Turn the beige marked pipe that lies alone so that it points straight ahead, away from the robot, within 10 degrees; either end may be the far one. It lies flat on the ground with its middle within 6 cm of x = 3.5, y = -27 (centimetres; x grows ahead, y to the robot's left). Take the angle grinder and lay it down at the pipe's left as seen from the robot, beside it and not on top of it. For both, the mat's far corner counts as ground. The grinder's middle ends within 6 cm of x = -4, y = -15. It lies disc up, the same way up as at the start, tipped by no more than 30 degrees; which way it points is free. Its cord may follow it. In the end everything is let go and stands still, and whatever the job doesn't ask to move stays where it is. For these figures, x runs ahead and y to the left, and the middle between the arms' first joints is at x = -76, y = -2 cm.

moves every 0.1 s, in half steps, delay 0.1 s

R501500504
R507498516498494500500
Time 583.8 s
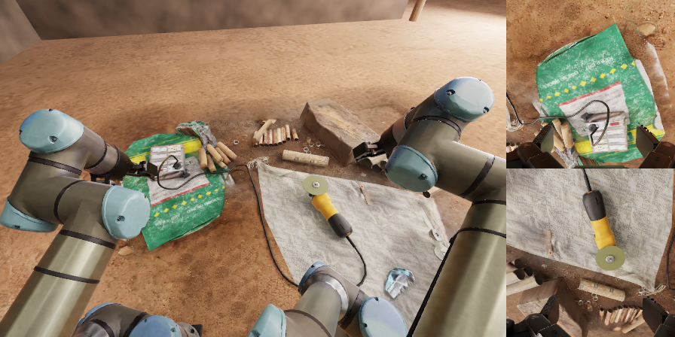C546 R580620373499588548400502494087 L408623364495588546400497495087

R515496536495488497500
R523494558491480494500
R529498579489474492500
R532504601488468491500
R532518621486464491500
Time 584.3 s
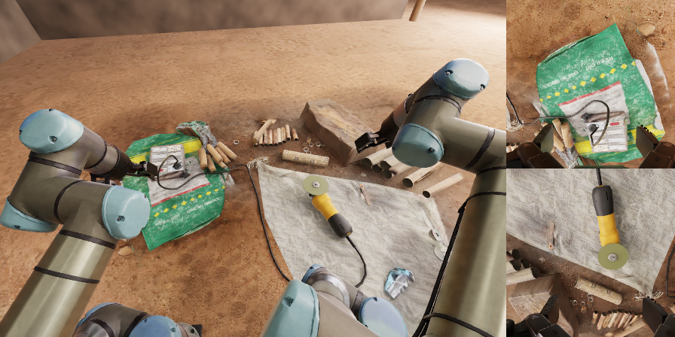C546 R584619384496590543402505480087 L408623364495588546400497495087

R526534640482460490500
R519554657482458488500
R507576673482454488500
R493600680482452488500
R476622685482450488500
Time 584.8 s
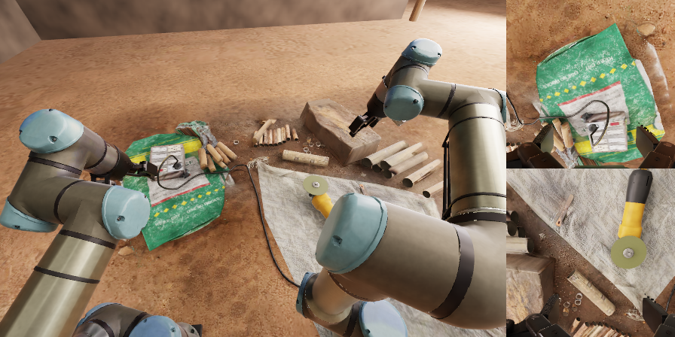C546 R588631419492596528415508449087 L408623364495588546400497495087

R459642679482450486500
R444660672482450486500
R431674657482450488500
R420680639484454489500
R415678615486456491500
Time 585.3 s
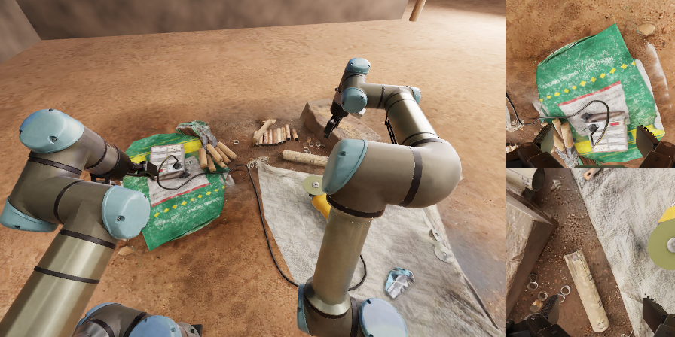C546 R577665458494599511442506419087 L408623364495588546400497495087

R415670595488462491500
R423654574489466492500
R434632554491472492500
R450598537493478494500
R467562522496488497500
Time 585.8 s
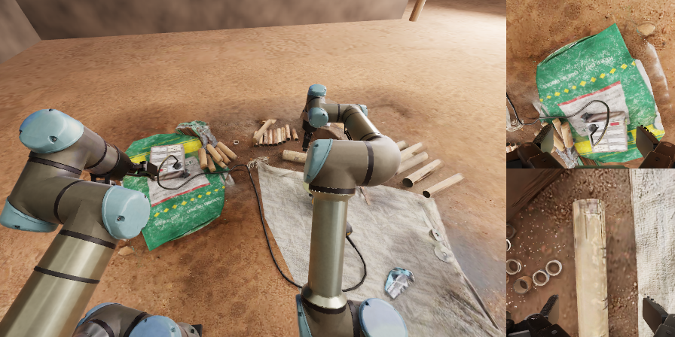C546 R559700476499600501467501406087 L408623364495588546400497495087

R486526509
R496508501
hold
hold
hold
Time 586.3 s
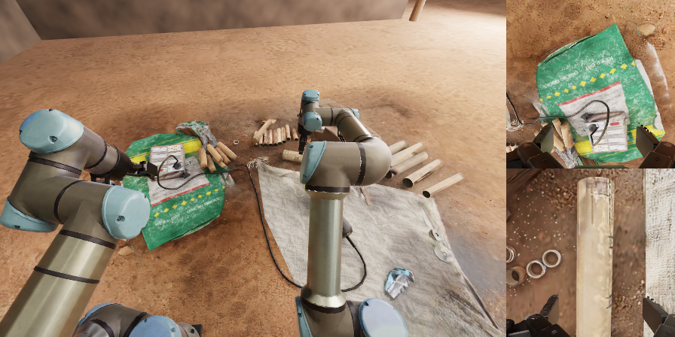C546 R556706478500600500470500405087 L408623364495588546400497495087

hold
R502512500498500500488
R504524501498500500488
R504532501500500500489
R504530499
R504530499
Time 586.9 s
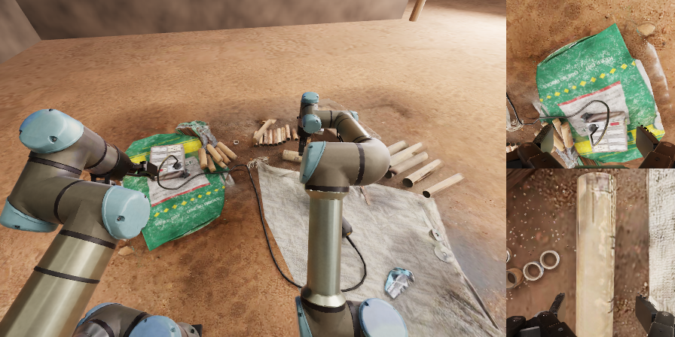C546 R557710478500600500470500404076 L408623364495588546400497495087

R506526499
R504524499
R504520499
R504520499
R504518501
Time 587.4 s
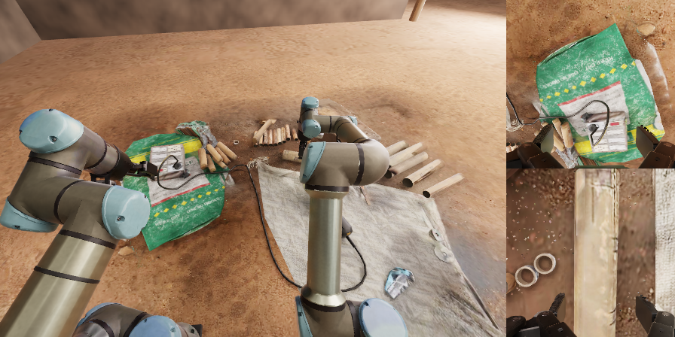C546 R557715478500600500470500404076 L408623364495588546400497495087

R504518499
R502514500
R504514499
R504512501
R504512499
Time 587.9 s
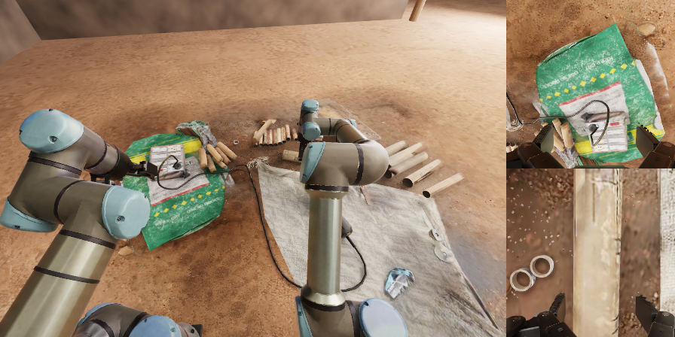C546 R558718478500600500470500404076 L408623364495588546400497495087

R502510500
R502510500
R502508500498500502500
R502506500
R502506500
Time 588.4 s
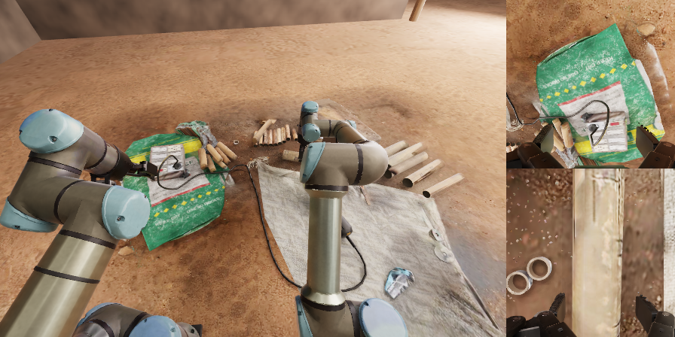C546 R558720478500600499470499404076 L408623364495588546400497495087

R502506500
R502508500
R504506501
R504508499
R502506498
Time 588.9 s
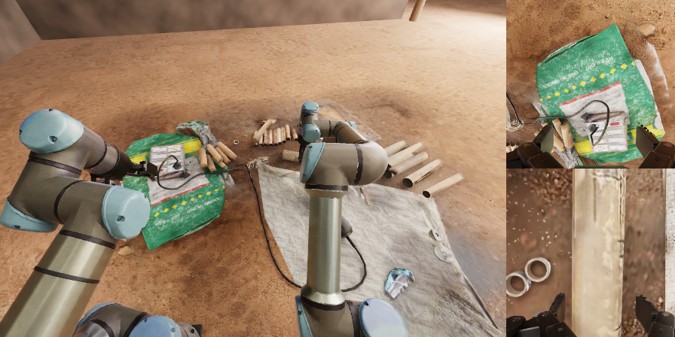C546 R558721478500600499470499404076 L408623364495588546400497495087

R502508500
R502506500
R502508500
R502504500
hold
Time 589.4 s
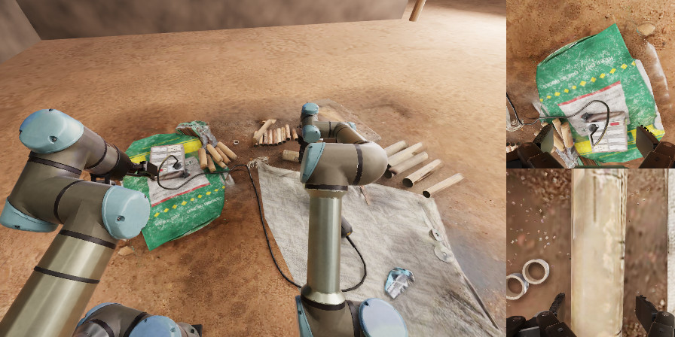C546 R558723478500600499470499404076 L408623364495588546400497495087

hold
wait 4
R500500500500502500460
R500500500500502500460
R500498500500500500460
R500498500500500500460
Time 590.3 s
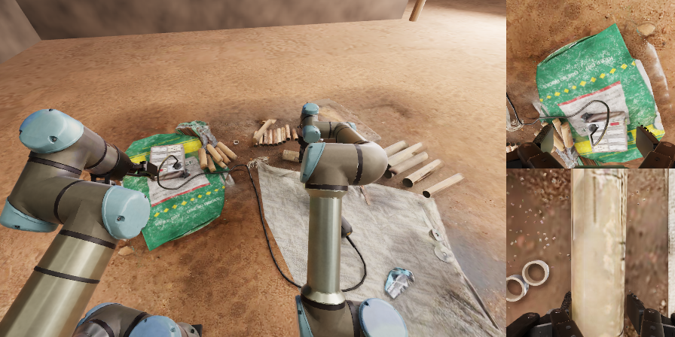C546 R559723478499600499470499405055 L408623364495588546400497495087

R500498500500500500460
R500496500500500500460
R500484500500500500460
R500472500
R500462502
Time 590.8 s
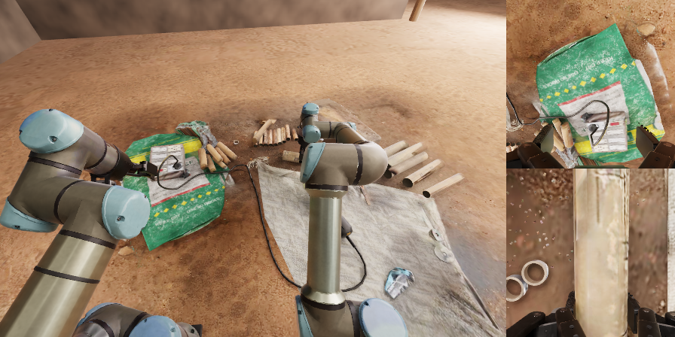C546 R558722477499600498470498405052 L408623364495588546400497495087

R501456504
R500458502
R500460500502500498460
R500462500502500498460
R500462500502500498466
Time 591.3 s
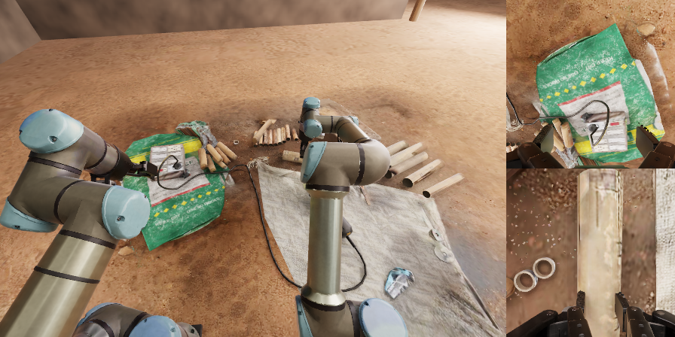C546 R559715477500600499470499405027 L408623364495588546400497495087

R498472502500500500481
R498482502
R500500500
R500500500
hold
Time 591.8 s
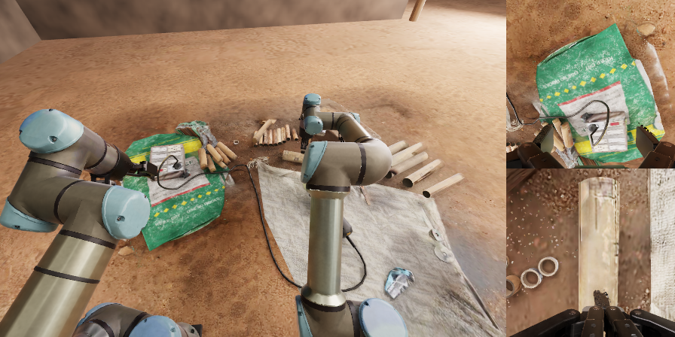C546 R559711477500600499470499405001 L408623364495588546400497495087

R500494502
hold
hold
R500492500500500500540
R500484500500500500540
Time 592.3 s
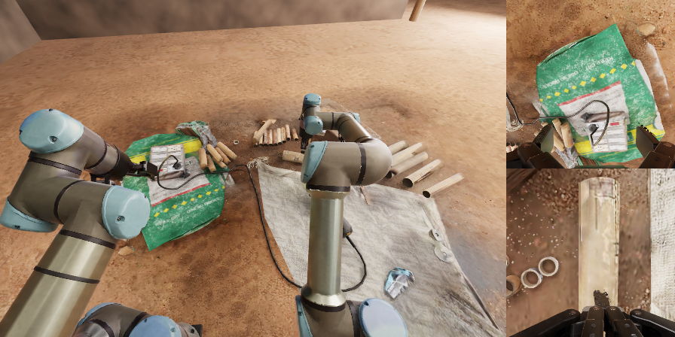C546 R559711478500600499470499405001 L408623364495588546400497495087

R500484502500500500540
R500488502502500500540
R500494502502500500540
R500496500502500500540
R502494500500500500535
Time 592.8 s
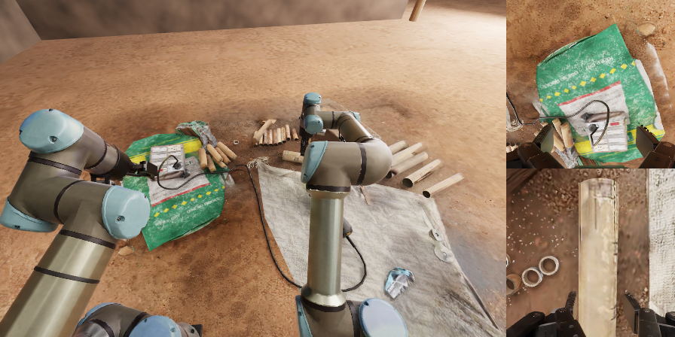C546 R559710477500600499470499405059 L408623364495588546400497495087

R502494500500500500522
R500494502500500500508
hold
hold
hold
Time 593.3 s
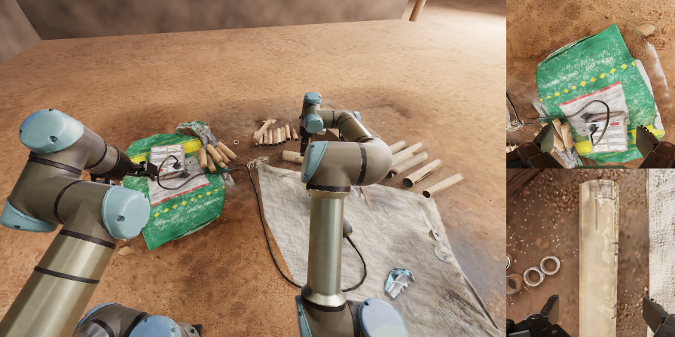C546 R559709478500600500470499405087 L408623364495588546400497495087

hold
R502510498500500500488
R503522496500500500488
R503530496500500500489
R503528496
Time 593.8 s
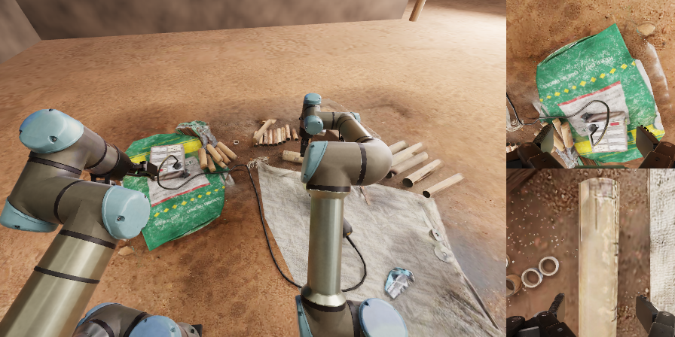C546 R559711477500600500470500405076 L408623364495588546400497495087

R503524496
R505522497
R504520499
R502518498
R502516498
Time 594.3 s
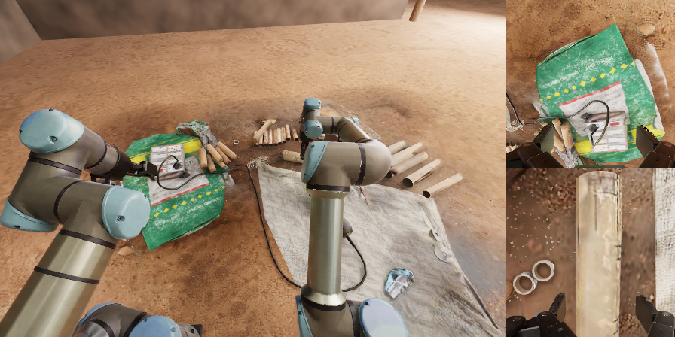C546 R559716477500600500470500405076 L408623364495588546400497495087

R503516496
R502514498
R502514498
R502512498
R502512498
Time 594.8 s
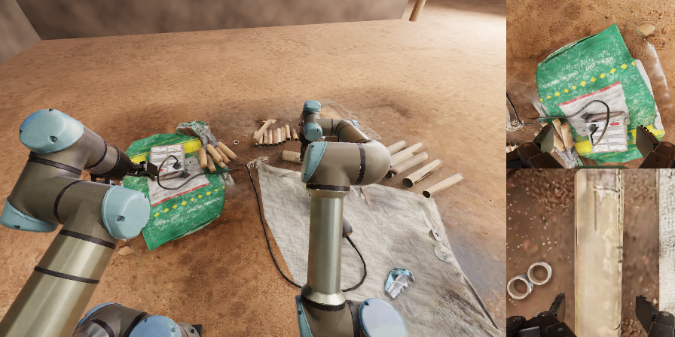C546 R560719477500600500470500405076 L408623364495588546400497495087

R502510498
R502510498
R502510498
R502508498
R500508498
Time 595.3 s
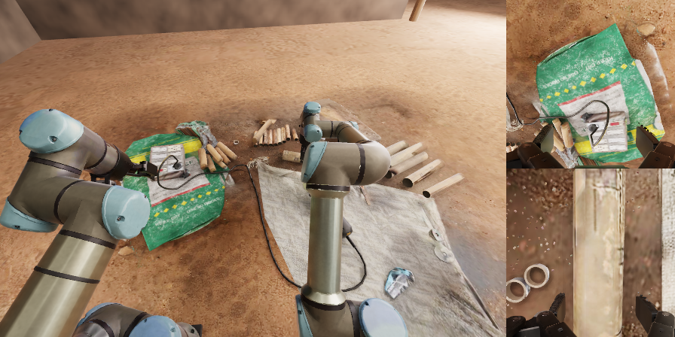C546 R560721476500600500470500405076 L408623364495588546400497495087

R500506498
R500508498
R502508498
R502508498
R502506500
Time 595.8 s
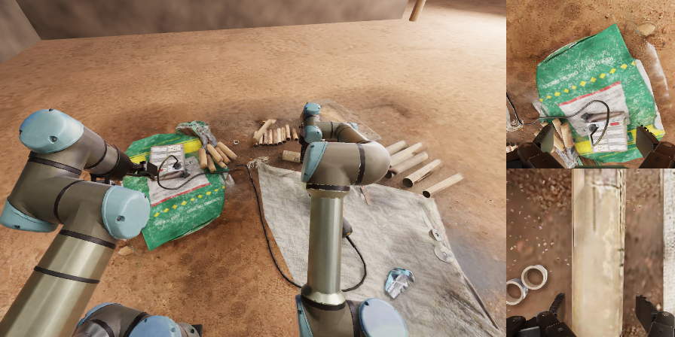C546 R560722476500600500470500405076 L408623364495588546400497495087

R502508500
R502508498
R502506500
R500506498
hold
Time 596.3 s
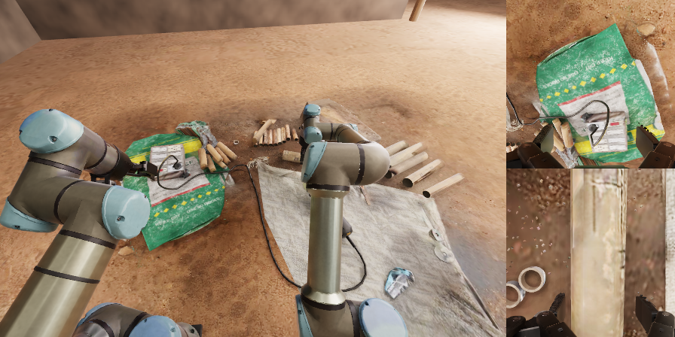C546 R560723476499600499470499405076 L408623364495588546400497495087

hold
hold
hold
R500498500500500500460
R500498500500500500460
R500496500500500500460
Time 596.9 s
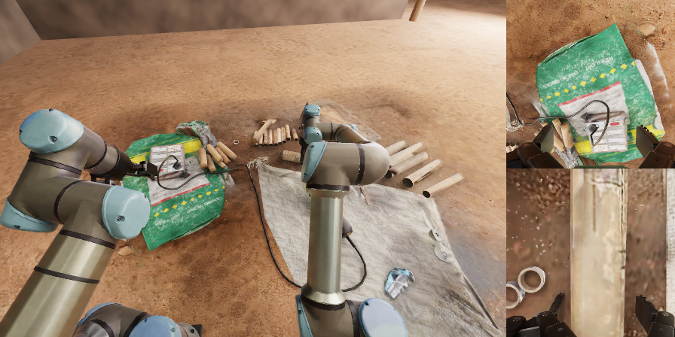C546 R560724476500600500470499405068 L408623364495588546400497495087

R500496500500500498460
R500496500500500498460
R502494500500500500460
R500482500500500500460
R500472500
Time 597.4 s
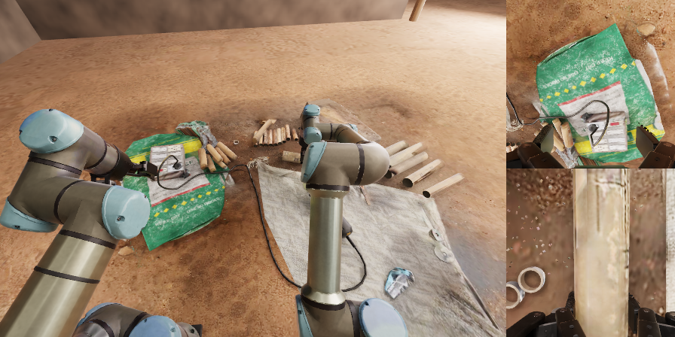C546 R560723476500600499470499405052 L408623364495588546400497495087

R502460502
R499458504
R500458502
R500458502
R500458502
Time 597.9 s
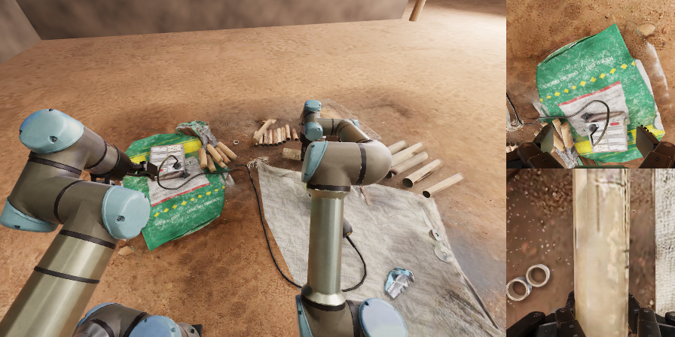C546 R560717476500600499470499405052 L408623364495588546400497495087

R501458504
R500470502
R500482502
R500492502
R500494502
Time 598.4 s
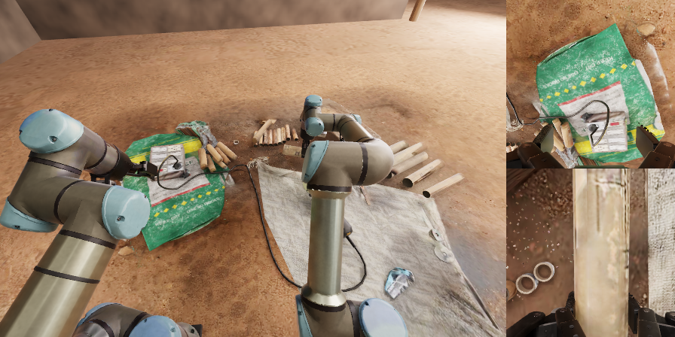C546 R560712476500600499470499405052 L408623364495588546400497495087

R500494502
R500494502
R500494502
R500494502
R500494500
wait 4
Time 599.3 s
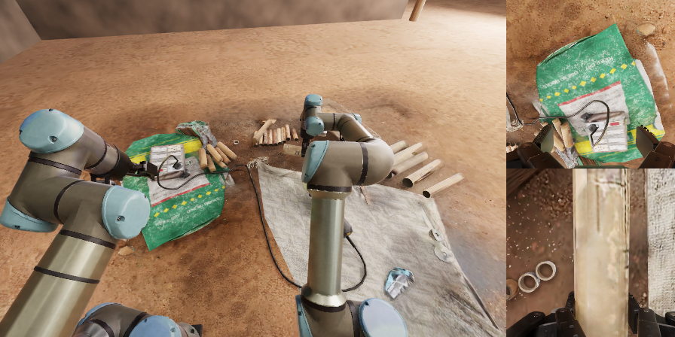C546 R560711476500600500470500405052 L408623364495588546400497495087

R496504499500516500490
R492506498502532500490
R488506498502542500490
R491506496500542500490
R490504498500542500490
R492506498500542500490
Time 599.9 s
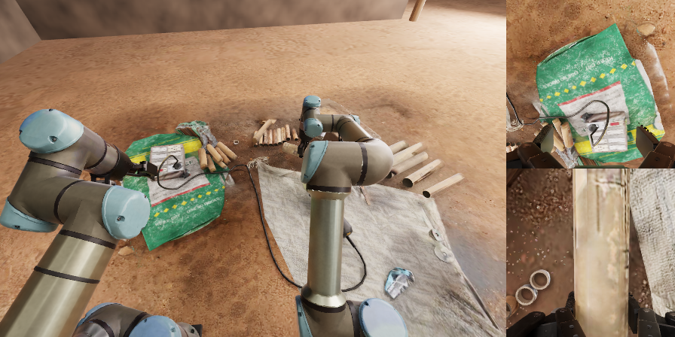C546 R558712476500600500447500415052 L408623364495588546400497495087

R492506498500542500490
R492506498500542500490
R493508496500542502490
R493508496500542502490
R492506498500542502490
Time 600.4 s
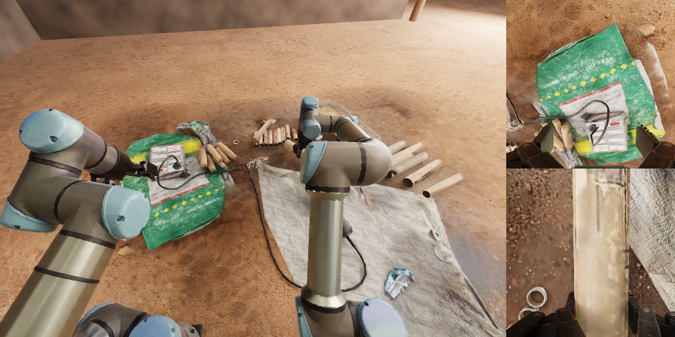C546 R557713475500600500422500438052 L408623364495588546400497495087

R492506498500544500490
R492508498500542500490
R493510496498542500490
R492510498498542500490
R492512498498544500490
